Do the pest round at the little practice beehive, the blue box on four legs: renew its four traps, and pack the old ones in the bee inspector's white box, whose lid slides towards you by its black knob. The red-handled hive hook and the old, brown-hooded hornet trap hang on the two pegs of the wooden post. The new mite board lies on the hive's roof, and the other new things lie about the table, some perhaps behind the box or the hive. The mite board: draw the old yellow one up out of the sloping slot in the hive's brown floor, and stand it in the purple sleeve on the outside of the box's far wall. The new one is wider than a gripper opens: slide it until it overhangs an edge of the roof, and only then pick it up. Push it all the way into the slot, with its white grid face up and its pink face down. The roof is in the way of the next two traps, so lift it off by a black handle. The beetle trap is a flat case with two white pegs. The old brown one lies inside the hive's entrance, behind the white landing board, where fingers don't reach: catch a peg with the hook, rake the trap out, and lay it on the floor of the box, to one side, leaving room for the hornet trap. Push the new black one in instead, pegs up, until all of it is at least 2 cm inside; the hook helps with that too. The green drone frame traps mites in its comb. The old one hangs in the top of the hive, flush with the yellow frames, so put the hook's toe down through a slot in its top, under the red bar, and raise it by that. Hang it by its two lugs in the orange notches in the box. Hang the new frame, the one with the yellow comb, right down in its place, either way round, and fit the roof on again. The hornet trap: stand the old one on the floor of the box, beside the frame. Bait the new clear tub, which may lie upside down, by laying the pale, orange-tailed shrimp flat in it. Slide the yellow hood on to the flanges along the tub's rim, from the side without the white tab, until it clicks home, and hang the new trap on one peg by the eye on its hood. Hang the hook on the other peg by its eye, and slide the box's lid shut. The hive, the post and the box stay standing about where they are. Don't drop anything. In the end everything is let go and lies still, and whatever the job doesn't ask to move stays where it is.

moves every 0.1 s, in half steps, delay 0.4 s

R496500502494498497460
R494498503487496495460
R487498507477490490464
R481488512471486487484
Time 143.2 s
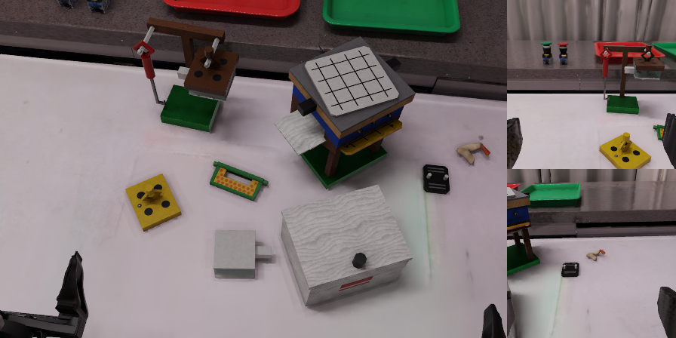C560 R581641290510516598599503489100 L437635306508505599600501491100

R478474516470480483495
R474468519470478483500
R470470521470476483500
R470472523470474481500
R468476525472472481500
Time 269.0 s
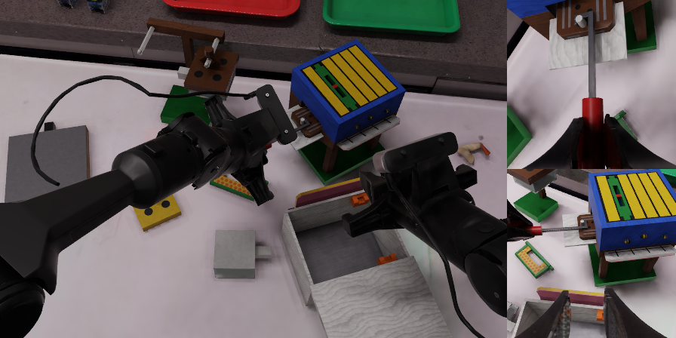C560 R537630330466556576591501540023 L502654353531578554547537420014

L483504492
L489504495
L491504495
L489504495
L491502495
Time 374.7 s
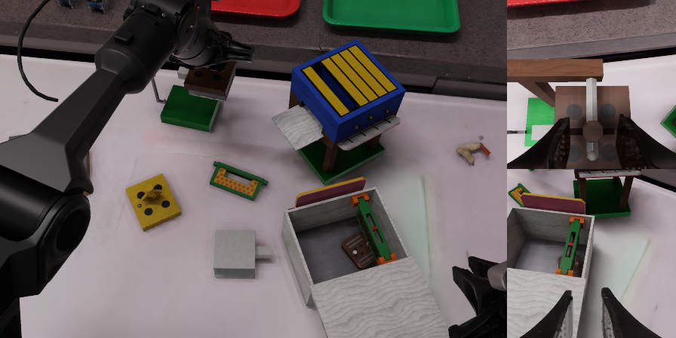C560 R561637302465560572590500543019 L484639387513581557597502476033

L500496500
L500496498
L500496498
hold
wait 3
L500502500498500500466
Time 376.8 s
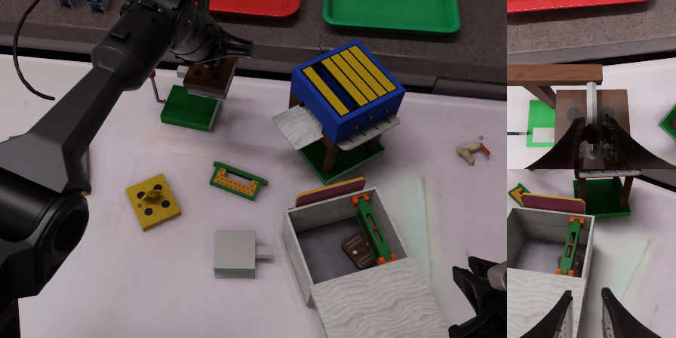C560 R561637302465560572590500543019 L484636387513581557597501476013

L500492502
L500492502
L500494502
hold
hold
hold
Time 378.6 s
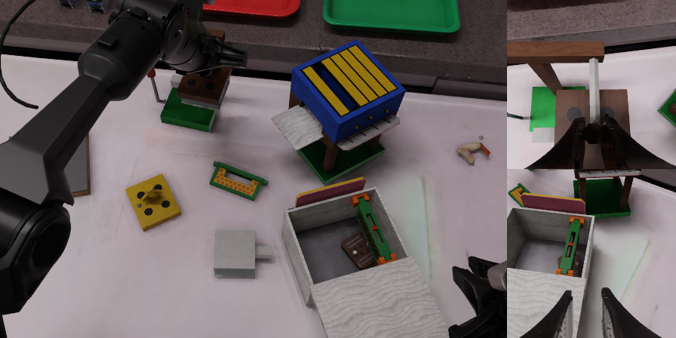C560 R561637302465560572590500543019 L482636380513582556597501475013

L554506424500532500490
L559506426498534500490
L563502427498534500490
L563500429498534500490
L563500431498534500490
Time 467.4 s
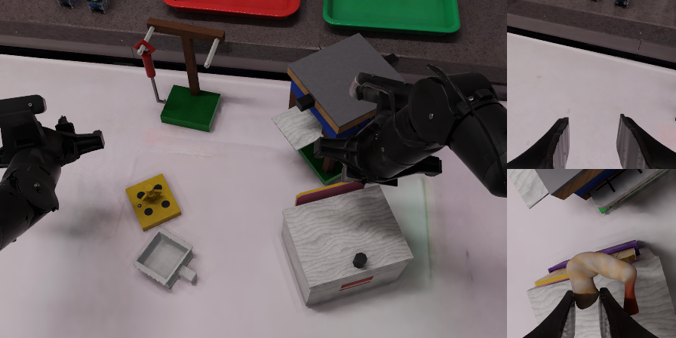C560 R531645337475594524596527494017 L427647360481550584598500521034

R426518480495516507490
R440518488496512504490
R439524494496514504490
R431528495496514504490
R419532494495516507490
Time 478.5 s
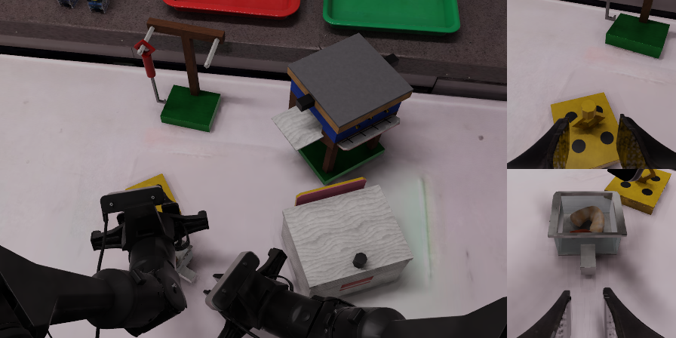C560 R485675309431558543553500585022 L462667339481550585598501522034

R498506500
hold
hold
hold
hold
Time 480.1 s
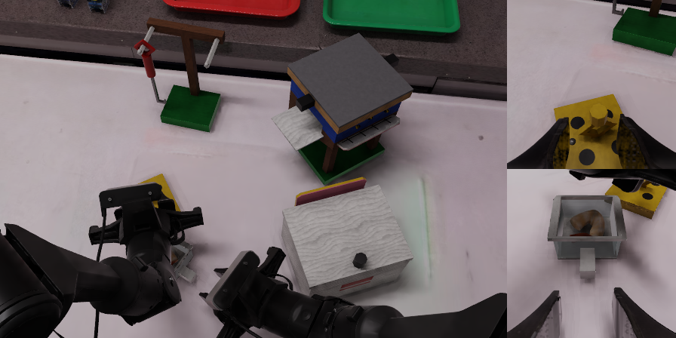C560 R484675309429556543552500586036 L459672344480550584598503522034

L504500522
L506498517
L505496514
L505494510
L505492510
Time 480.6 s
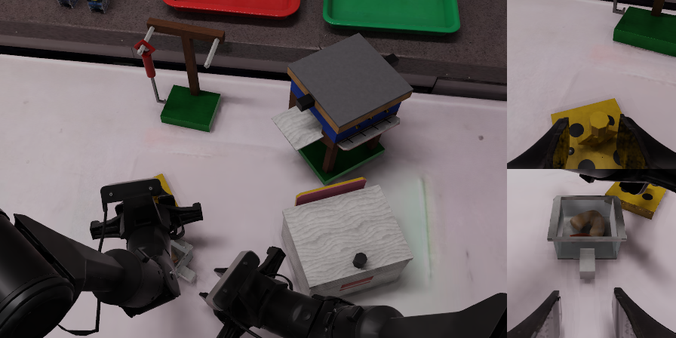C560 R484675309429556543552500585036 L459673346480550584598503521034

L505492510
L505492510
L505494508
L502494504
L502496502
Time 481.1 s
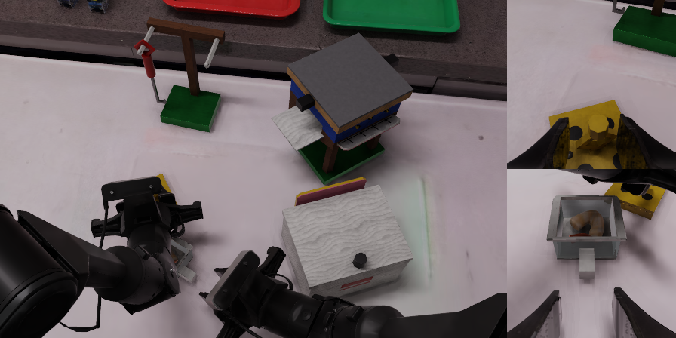C560 R484675309429556543552500585036 L459673347480550584598503521034

L502496502
L502496502
hold
hold
hold
L500498500500500498466
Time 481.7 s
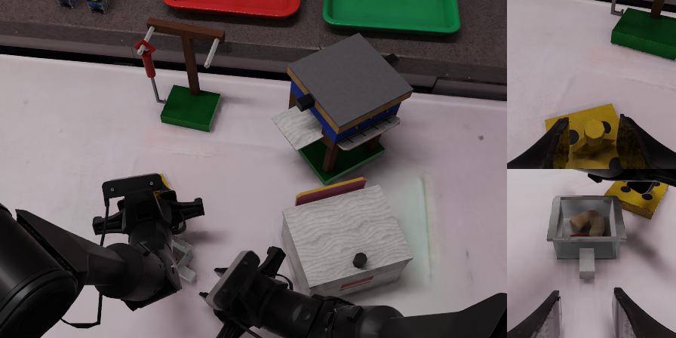C560 R484675309429556543552500585036 L459673348481550584598501522034

L500498500500500498466
L500500500500500500481
L500500500500500500488
L500500500500500500488
L500500500500500500488
R487510507 L500480500
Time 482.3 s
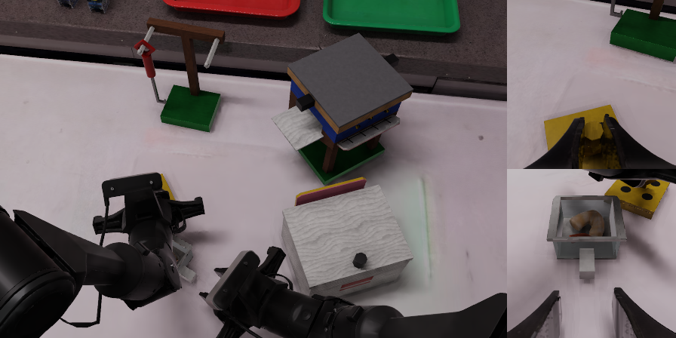C560 R484675309429556543552500585036 L459673348481550584598501522013

R475520515 L500460500
R464526522 L500444504500504500490
R460526524 L499438508500508502490
R462520522 L495460515500520502490
R465516516 L492482517500530504490
R479510508 L491500515500536504490
R490506501 L493510511498538504490
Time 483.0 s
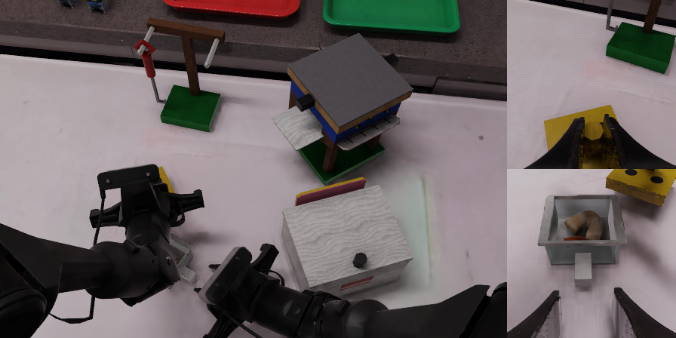C560 R481679313430556544553500585036 L460665349483549585598499520013

R496502498 L493510507498536502490
R496500498 L492510505500536502490
R496500498 L492508501500534500490
R496500498 L492508499500532500490
L490508497498530500490
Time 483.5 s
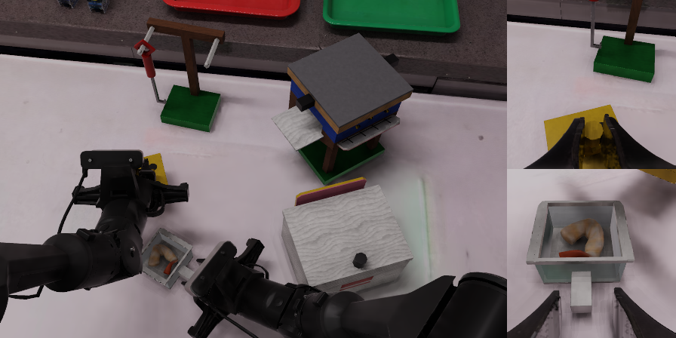C560 R477681315429555544553501585036 L457663352501549587600500499013

L487508495498530500490
L487508489500530500490
L486508485500532498490
L488506479500534498490
L487506473498534498490
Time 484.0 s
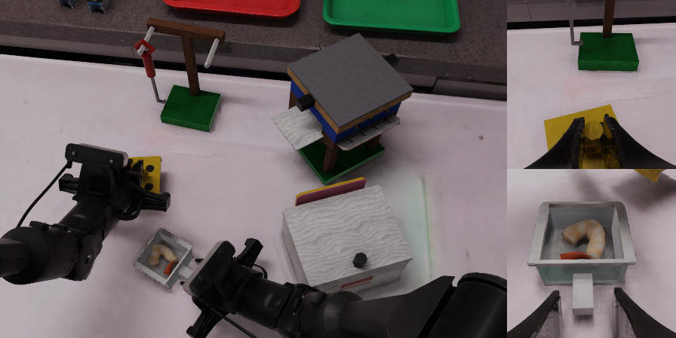C560 R476681315429556543552500585036 L455664353521550584597501476013

L488506463498536498490
L489504455498538498490
L492498441496540496490
L495494434496538496490
L499492450496526496490
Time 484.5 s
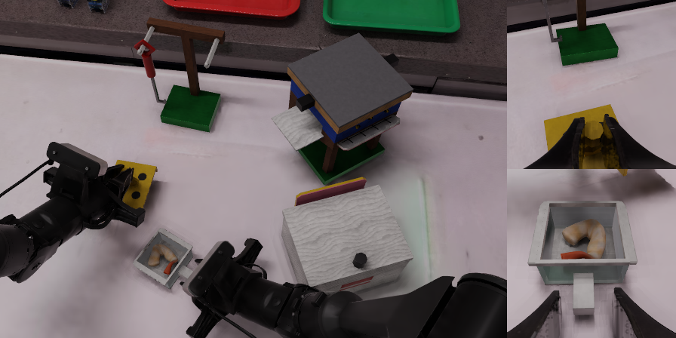C560 R476681315429556543552500585036 L452664349541550577588503452013

L502494458497518494490
L502498464497510494490
L503500468497506492490
L503502472497504492490
R500502500 L504508481495500492490
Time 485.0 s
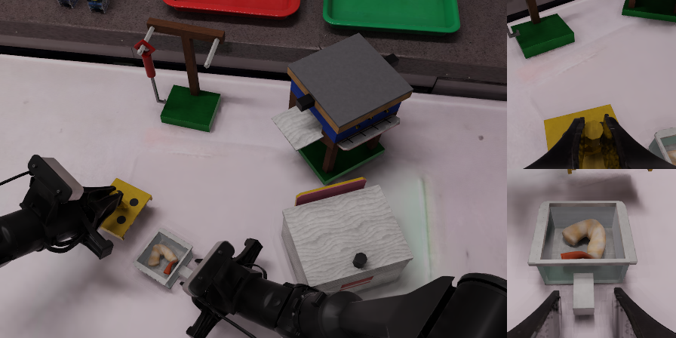C560 R476681315429556543552500585036 L450663338559551563572503430013

L507512489497496492490
R500504498 L508516495497492492490
R500504500 L508518497497492492490
R500504500 L506520499497492492490
L506518501495492492490
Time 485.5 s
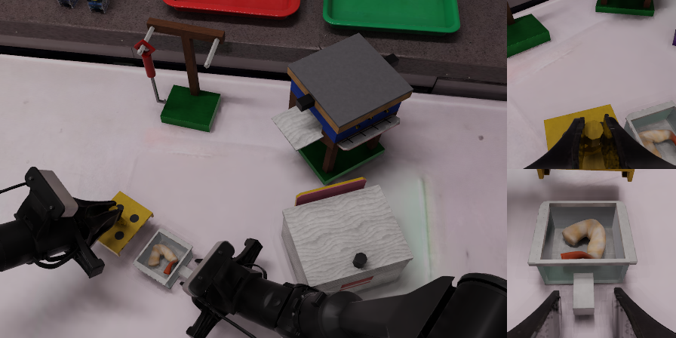C560 R476681315429556543552500585036 L451663332564551557566502425013

L504516502495492492490
L502512504495490492490
L500512504495490492490
L500510504495490492490
L498510502495490492490
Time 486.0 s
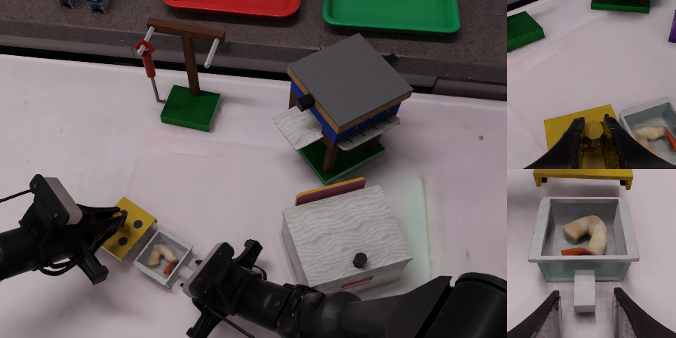C560 R476682315430556543552500585036 L452664331564551558565503424013

L498508502495492494490
L500504502
hold
hold
hold
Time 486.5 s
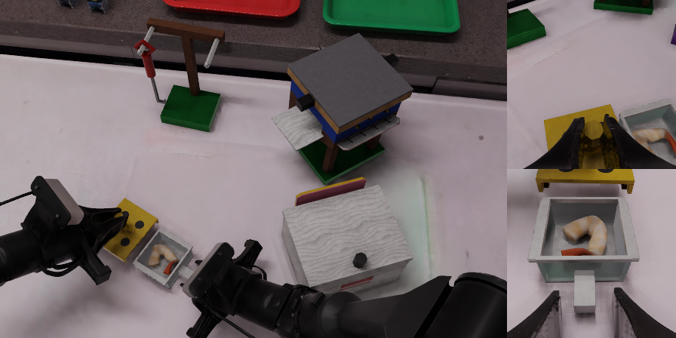C560 R476682315429556543552500585036 L452665331563550559568500427013

hold
R502500498500502500464
R502500498500502500464
R502502498500500500479
R502502498498500500487
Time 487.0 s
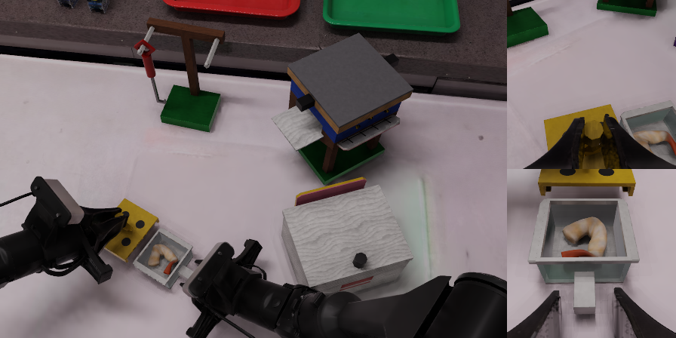C560 R476682315429556543552500585036 L453666331563550560569499428013

R502502498500500500487
R502502498500500500487
hold
hold
hold
hold
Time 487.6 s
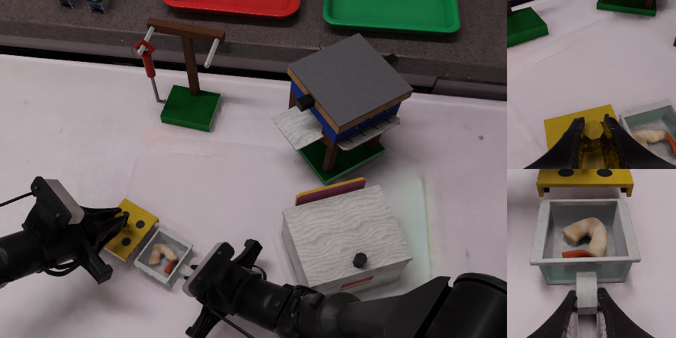C560 R476681315429556544553500585014 L453666331563550559569499428013

L502502496
L505504491500498500490
L505502491
L504500496
hold
L498496502
L496496504
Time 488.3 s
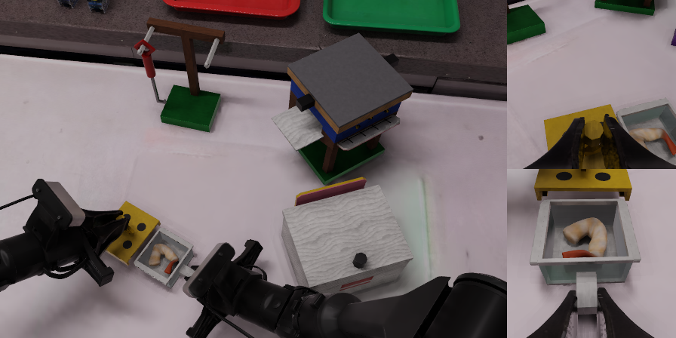C560 R476681315429555544553500585014 L454666330563551559569498428013

L496496502
L498496502
L498498502
hold
hold
hold
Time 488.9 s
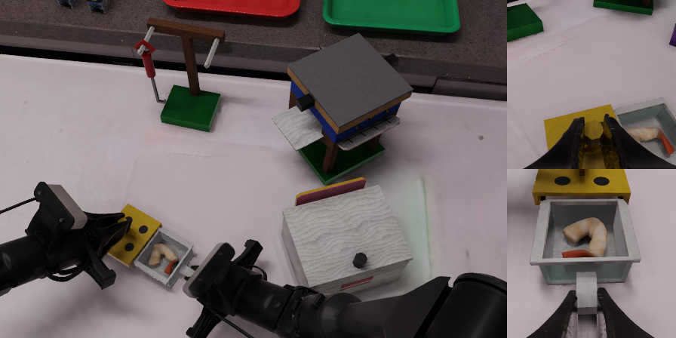C560 R476681315429555544553500585014 L454666330563550559569498428013

hold
L506500497
L512500495500504500490
L512500495
L508500497
L506500497
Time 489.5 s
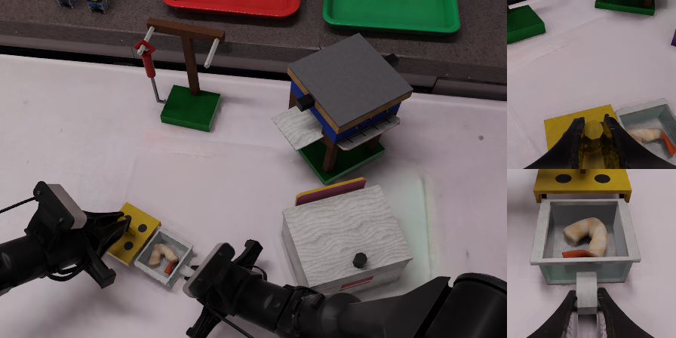C560 R476681315429555544553500585014 L454666330562550560570499428013

hold
hold
hold
hold
L504502500500502500490
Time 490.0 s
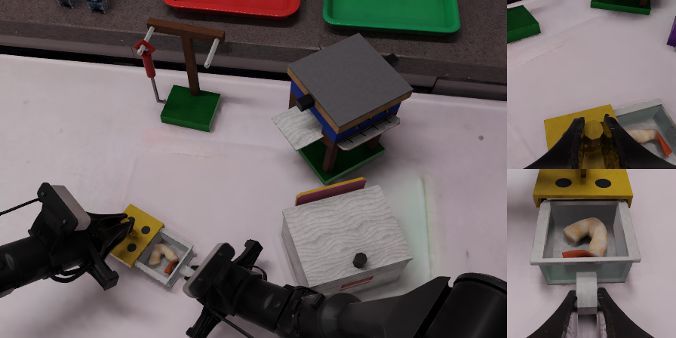C560 R476681315429555544553500585014 L455666329563550559569499427013

L508504499498504498490
L506504499
L504504500
L502504502
L502504502
L502504500
L502504500
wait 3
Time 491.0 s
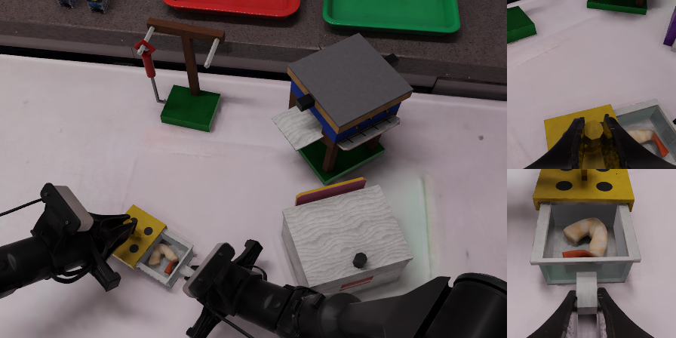C560 R476681315429555544553500585014 L456667329564551558568499426013

hold
hold
hold
L506500497500502500490
L512502495500504500490
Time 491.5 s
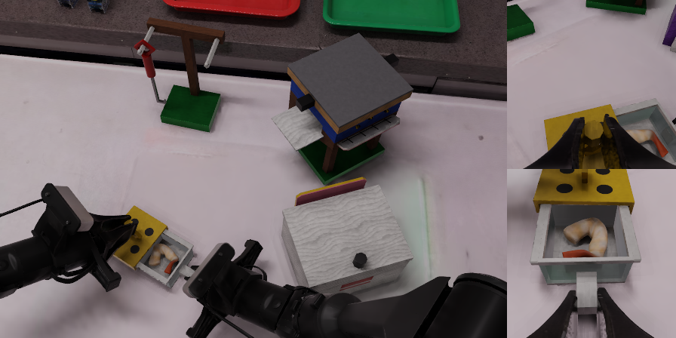C560 R476681315429555544553500585014 L456667329565550557567498426013

L515502492498506500490
L517502490
L519502488500500500490
L520502484502494502490
L520502480502490502490
L520502478502488502490
L520502480500490502490
L520504480500492502490
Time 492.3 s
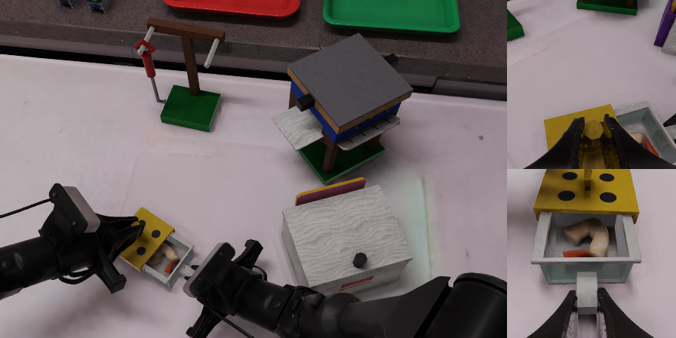C560 R476681315429555544553500585014 L460667328566550556565498424013

L520504480
L518504482
L516504482
L511504487
L511504487
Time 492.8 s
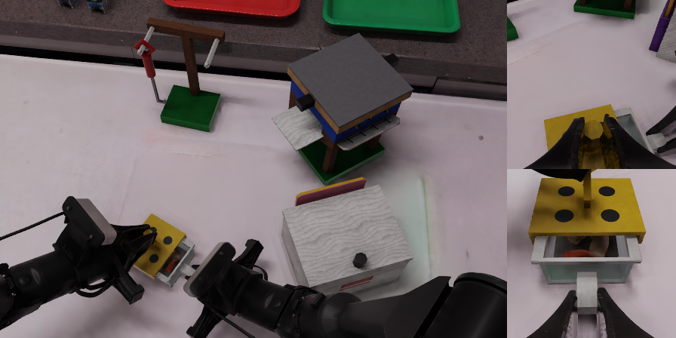C560 R477681315430555544553500585014 L464667325563549560569500427013

L512502485
L516502482
L514502482
L505502487
L501502490
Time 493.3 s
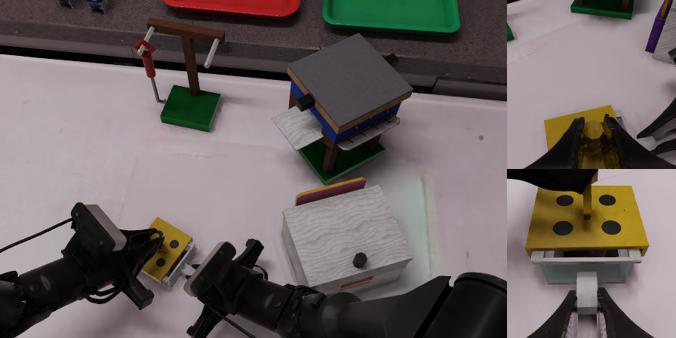C560 R477681315430555545553500585014 L467667323562549561570501429013

L501502490
L501502490
L501502490
L501502492
L503502494
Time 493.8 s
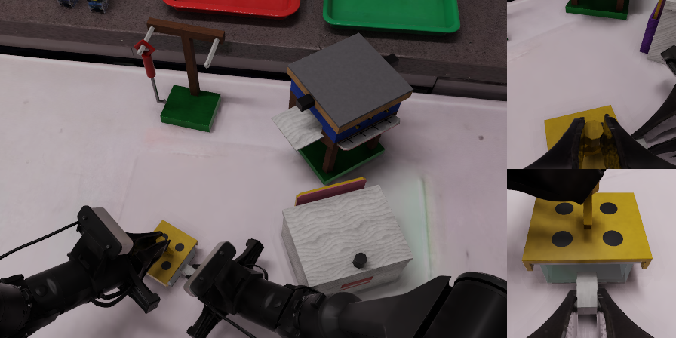C560 R477681315430555545553500585014 L468667322562550561570501428013

L503502494
L504502496
L504502496
L504502496
L504502496
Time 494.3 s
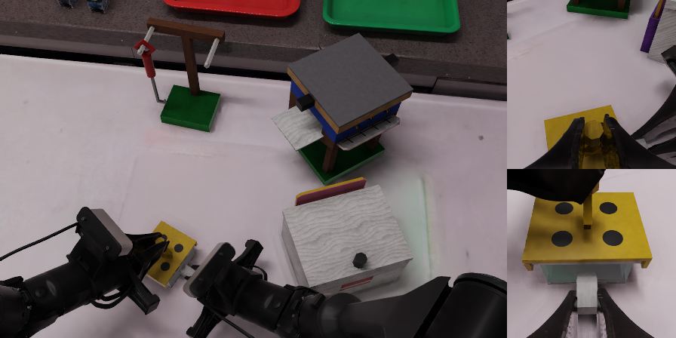C560 R476681315429555544553500585014 L468667322561550561570501429013

L504502496
L502502496
L502502496
L502502496
L502502498
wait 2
L496502500
L492500503
L492500503
L492500505
L495500507
L495500507
L495500507
L495500507
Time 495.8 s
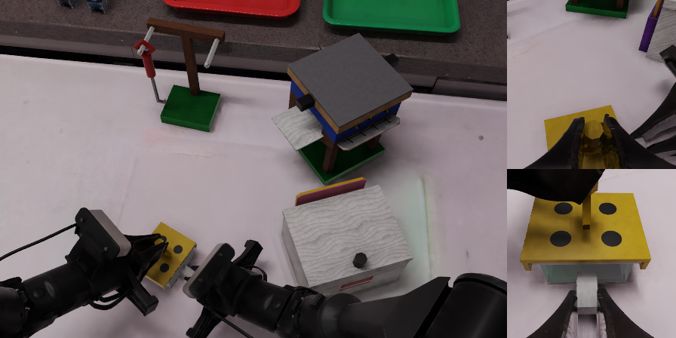C560 R476681315429555544553500585014 L468667321562550560570500428013

L495500507
L495500507
L495500507
L497500506
L497500506
L496500504
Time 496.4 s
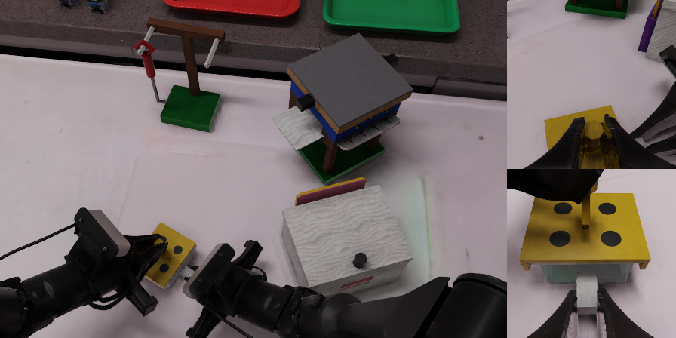C560 R476681315429555544553500585014 L468667321562550560570500428013

L496502504
L498502504
L498500504
L498500504
L498502502
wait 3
R500500500500500498521
R500500500500500500521
R498500500500500500516
R496494502
